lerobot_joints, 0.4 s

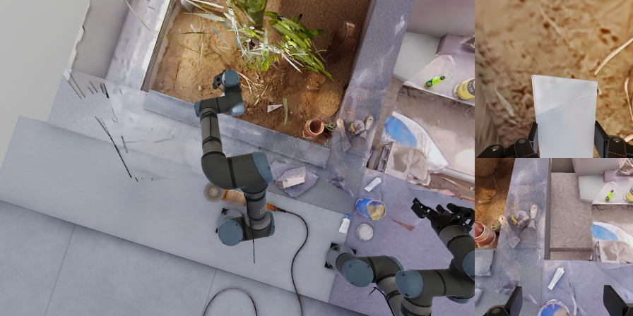R joints -71 -53 -111 -77 81 15, 379 -360 425, 50 1 -87, 2 -100 0, 87. L joints -62 -129 -88 -53 90 -46, 662 508 -13, 0 0 -100, 96 -29 -1, 61. Camera 282 353 1422, 5 2 -100, 30 -95 0
{"right_j1.pos": -71.2, "right_j2.pos": -53.3, "right_j3.pos": -111.2, "right_j4.pos": -76.7, "right_j5.pos": 81.3, "right_j6.pos": 15.0, "right_grip.pos": 99, "left_j1.pos": -61.9, "left_j2.pos": -129.5, "left_j3.pos": -88.1, "left_j4.pos": -52.8, "left_j5.pos": 90.1, "left_j6.pos": -45.7, "left_grip.pos": 69}

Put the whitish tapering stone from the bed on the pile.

{"right_j1.pos": -71.2, "right_j2.pos": -53.3, "right_j3.pos": -111.2, "right_j4.pos": -76.7, "right_j5.pos": 81.3, "right_j6.pos": 15.0, "right_grip.pos": 100, "left_j1.pos": -61.9, "left_j2.pos": -127.5, "left_j3.pos": -87.3, "left_j4.pos": -55.3, "left_j5.pos": 90.1, "left_j6.pos": -45.7, "left_grip.pos": 24}
